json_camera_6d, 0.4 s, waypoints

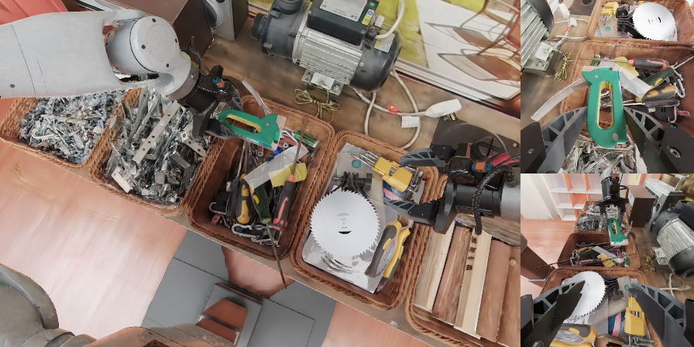R 241 16 583, -68 -10 73, 41 -87 26, 71. L -54 -111 717, 52 33 79, -25 94 -23, 51. Camera 779, 0 -29 -96
{"right": {"position": [0.241, 0.016, 0.583], "rotation": [-0.609, -0.477, -0.634, 0.412, -0.873, 0.261], "gripper": 0.071}, "left": {"position": [-0.054, -0.111, 0.717], "rotation": [0.816, 0.074, -0.574, -0.249, 0.941, -0.232], "gripper": 0.051}}

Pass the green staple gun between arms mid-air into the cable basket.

{"right": {"position": [0.184, -0.007, 0.590], "rotation": [-0.609, -0.474, -0.636, 0.408, -0.875, 0.261], "gripper": 0.072}, "left": {"position": [0.022, -0.075, 0.659], "rotation": [0.715, 0.077, -0.695, -0.341, 0.906, -0.250], "gripper": 0.011}}
